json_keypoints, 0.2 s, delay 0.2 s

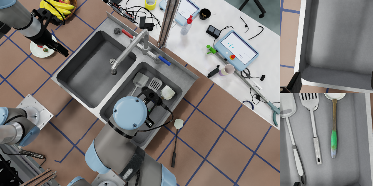R 507 -215 351, 7 -4 -100, -4 -100 4, 89. L 487 277 354, 0 -2 -100, 19 -98 2, 88. Camera 492 -229 976, 13 12 -98, 64 -77 -1
{"right": {"points": [498.5, -210.2, 470.6, 509.2, -160.5, 349.1, 504.8, -269.0, 352.9]}, "left": {"points": [487.7, 279.6, 474.2, 497.5, 223.6, 355.4, 477.0, 330.1, 353.1]}}

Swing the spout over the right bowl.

{"left": {"points": [569.1, 221.8, 505.2, 591.4, 160.4, 390.8, 594.8, 268.7, 384.8]}}
